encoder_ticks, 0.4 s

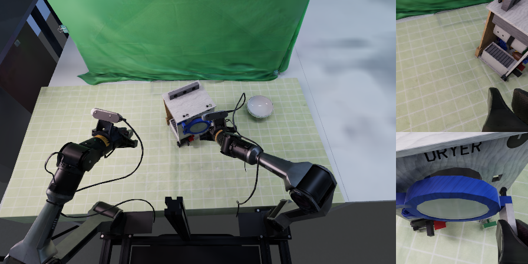R joints 45 87 -53 -52 24 68, 323 -71 145, 67 18 -72, 26 -97 0, 7. L joints -21 46 -56 3 56 -4, 227 222 285, 68 -24 -69, -30 -95 3, 18. Camera -136 -10 934, 49 0 -87, 1 -100 0
2557,3039,1444,1456,2322,2821,7,1804,2577,1406,2086,2682,2000,18

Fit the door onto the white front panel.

2479,3047,1436,1615,2215,2548,0,1804,2577,1406,2086,2682,2000,17
